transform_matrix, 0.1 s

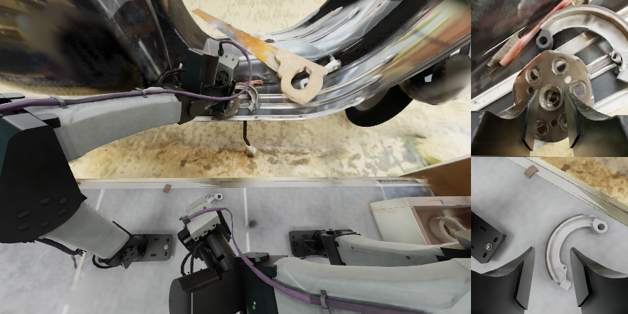R 61 80 93, 66 52 -53, 55 -82 -12, 46. L 464 23 135, 75 -38 -54, -50 -86 -11, 34. Camera 53 -4 549, 41 -2 -91, -2 -100 2
right matrix: 0.503 0.553 0.664 0.061 0.216 -0.824 0.523 0.080 0.837 -0.120 -0.534 0.093; gripper: 0.046
left matrix: 0.421 -0.504 0.754 0.464 -0.350 -0.857 -0.378 0.023 0.837 -0.105 -0.538 0.135; gripper: 0.034

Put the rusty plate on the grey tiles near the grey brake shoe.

right matrix: 0.512 0.551 0.659 0.059 0.190 -0.820 0.539 0.086 0.838 -0.151 -0.525 0.109; gripper: 0.047
left matrix: 0.314 -0.491 0.812 0.475 -0.285 -0.865 -0.413 0.016 0.906 -0.102 -0.411 0.191; gripper: 0.000
